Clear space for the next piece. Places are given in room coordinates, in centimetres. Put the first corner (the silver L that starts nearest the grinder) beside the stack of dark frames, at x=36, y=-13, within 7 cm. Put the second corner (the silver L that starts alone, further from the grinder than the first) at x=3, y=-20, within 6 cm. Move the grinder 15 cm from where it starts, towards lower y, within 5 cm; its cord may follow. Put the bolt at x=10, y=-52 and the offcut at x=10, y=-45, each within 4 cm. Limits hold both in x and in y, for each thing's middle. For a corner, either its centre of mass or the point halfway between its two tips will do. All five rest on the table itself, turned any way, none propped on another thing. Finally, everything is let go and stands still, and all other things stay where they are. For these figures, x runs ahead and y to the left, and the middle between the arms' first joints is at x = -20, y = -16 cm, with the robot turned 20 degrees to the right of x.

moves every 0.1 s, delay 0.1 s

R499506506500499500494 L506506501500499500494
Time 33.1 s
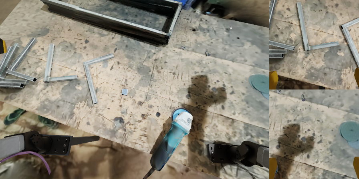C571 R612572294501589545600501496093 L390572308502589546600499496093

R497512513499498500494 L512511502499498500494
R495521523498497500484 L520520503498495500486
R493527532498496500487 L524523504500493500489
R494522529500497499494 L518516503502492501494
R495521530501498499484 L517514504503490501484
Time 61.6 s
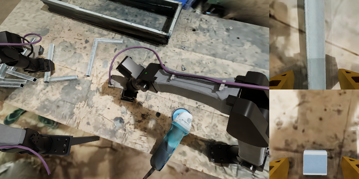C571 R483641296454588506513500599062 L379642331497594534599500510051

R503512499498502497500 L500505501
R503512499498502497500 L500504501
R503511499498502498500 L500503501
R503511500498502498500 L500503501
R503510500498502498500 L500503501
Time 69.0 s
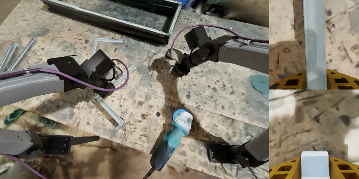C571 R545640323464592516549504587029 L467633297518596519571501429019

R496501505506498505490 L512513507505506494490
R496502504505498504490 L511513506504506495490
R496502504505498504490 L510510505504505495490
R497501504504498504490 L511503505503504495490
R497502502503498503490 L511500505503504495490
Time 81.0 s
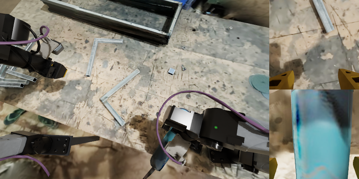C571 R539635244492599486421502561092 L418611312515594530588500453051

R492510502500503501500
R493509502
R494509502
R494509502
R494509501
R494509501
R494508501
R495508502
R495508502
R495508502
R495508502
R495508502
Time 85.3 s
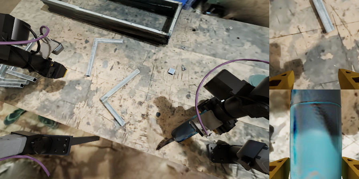C571 R568624260493599489453507588058 L418611312515594530588500453051

R507506502503501508490
R500508501504500508490
R494506504505499509490
R491505504505497508490
R490503503504496508490
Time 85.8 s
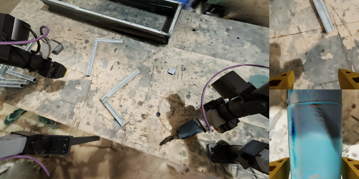C571 R573632260493599489458507590058 L418611312515594530588500453051

R489501502503496508490
R488500502502496508490
R488499502502496508490
R488502502502496508490
R489505501502496508490
R489507501502496508490
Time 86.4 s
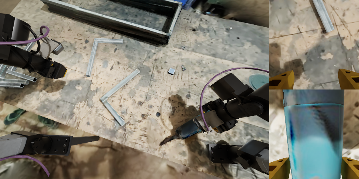C571 R574633260493599490457506590057 L418611312515594530588500453051

R488510501501496508490
R488513501501496507490
R488513501500496507490
R488513501500496507537
R488512502501496507537
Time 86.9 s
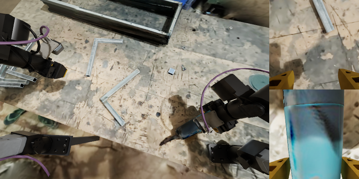C571 R573634260492599491457505590063 L418611312515594530588500453051

R489511502501496507530
R490500504502497506500
R492498503501497505500
R494498500500497504500
R495498499500497503500
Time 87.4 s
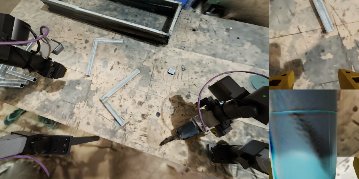C571 R572637261489599492457502590093 L418611312515594530588500453051

R495498499500497503500
R495498499500497503500
R495498498500497503500
R496498498499497503500
R496498498499497503500
R496498498499497503500
R496498498499497503500
R496498498499497503500
R497498499500497502500
R498499499
hold
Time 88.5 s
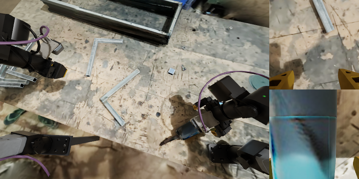C571 R571637261487599491455502589093 L418611312515594530588500453051

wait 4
R499491500
R499483500
R500469501
R500457501
R501446499
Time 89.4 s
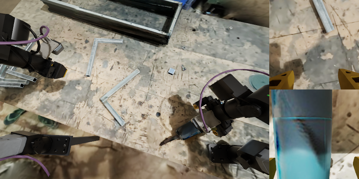C571 R570631262486599493454500589093 L418611312515594530588500453051

R503441495
R506441491496501499500
R509444486495501498500
R514462480494501497500
R516476478495501497500
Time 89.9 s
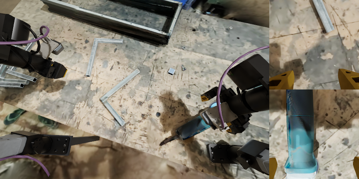C571 R568612264484599496454496588093 L418611312515594530588500453051

R516488479495501497500
R514490483497501498500
R511492488498501498500
R510495489
R510497489
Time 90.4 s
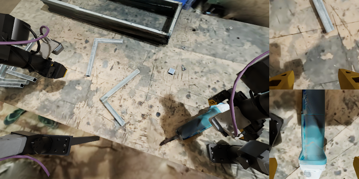C571 R571608259485599493453499588093 L418611312515594530588500453051

R511499489
R510500490497501498500
R509501492497502498500
R507501493497502498500
R507501493497502498500
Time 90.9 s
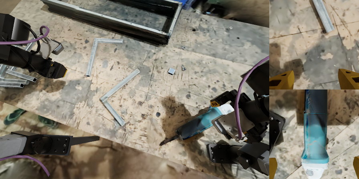C571 R572608258485599494453498588093 L418611312515594530588500453051

R507500493497501498500
R506500494497501498500
R506500494497501498500
R506500494497502498500
R506500494497502498500
R506500494497502498500
R506500494497502498500
R506500494497502498500
R506500494498502499500
R504500496
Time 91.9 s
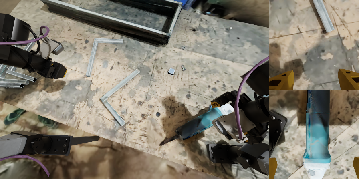C571 R573608257486599492453500588093 L418611312515594530588500453051

R503500497
R501500498
R501500498
hold
hold
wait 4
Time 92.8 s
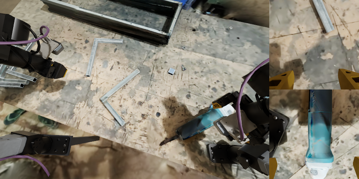C571 R574608256486599492454501589093 L418611312515594530588500453051

hold
hold
hold
hold
hold
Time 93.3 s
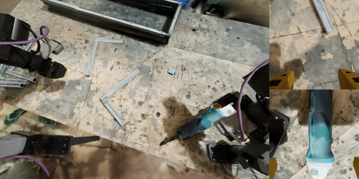C571 R574608256486599492454501589093 L418611312515594530588500453051

hold
hold
hold
hold
hold
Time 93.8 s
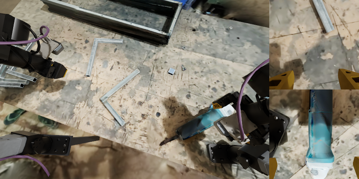C571 R574608256486599492454501589093 L418611312515594530588500453051

hold
hold
hold
hold
hold
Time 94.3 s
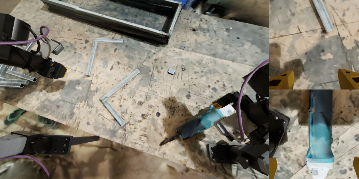C571 R574608256486599492454501589093 L418611312515594530588500453051

done
